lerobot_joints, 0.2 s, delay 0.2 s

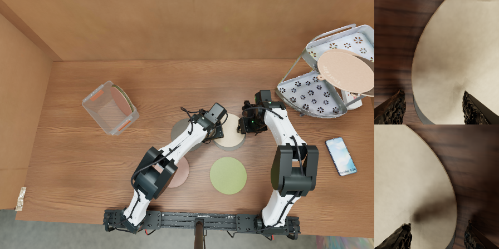R joints 0 123 86 -56 -16 -8, 388 -204 19, -4 26 -96, 13 -95 -27, 46. L joints -38 131 97 -44 10 -50, 363 -70 20, 5 -27 -96, 18 -94 28, 49. Camera 152 -10 945, 27 7 -96, 3 -100 -6
{"right_j1.pos": 0.2, "right_j2.pos": 123.5, "right_j3.pos": 86.1, "right_j4.pos": -56.3, "right_j5.pos": -15.5, "right_j6.pos": -7.7, "right_grip.pos": 49, "left_j1.pos": -37.8, "left_j2.pos": 131.1, "left_j3.pos": 97.3, "left_j4.pos": -44.2, "left_j5.pos": 9.9, "left_j6.pos": -50.4, "left_grip.pos": 54}

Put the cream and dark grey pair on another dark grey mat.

{"right_j1.pos": 2.1, "right_j2.pos": 123.7, "right_j3.pos": 84.6, "right_j4.pos": -55.5, "right_j5.pos": -20.6, "right_j6.pos": -8.1, "right_grip.pos": 50, "left_j1.pos": -39.0, "left_j2.pos": 133.5, "left_j3.pos": 100.1, "left_j4.pos": -42.7, "left_j5.pos": 12.3, "left_j6.pos": -50.6, "left_grip.pos": 52}
